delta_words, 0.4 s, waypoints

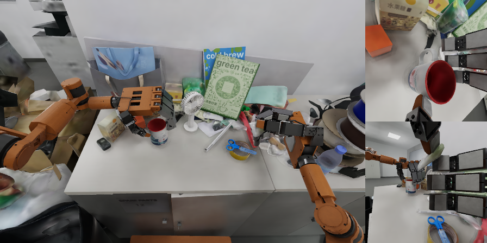R 251 424 402, -100 3 5, -5 -81 -59, 11, tips -134 -61 123, -116 -78 115, -87 -99 113, -67 -125 102. L -115 556 494, -1 100 4, 71 -2 71, 52, tips -131 54 134, -160 130 125, -128 151 126, -91 164 116. Base. Head 0 46. Camera 660, 1 72 69, 100 -1 0

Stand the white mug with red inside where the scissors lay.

R down 2 away 1 close 1t500500500i500500500m499499500r499499500 L left 1 up 35 near 23 tipaway 0 close 1t500500500i499500499m500500500r500500500 B500500502 E500500
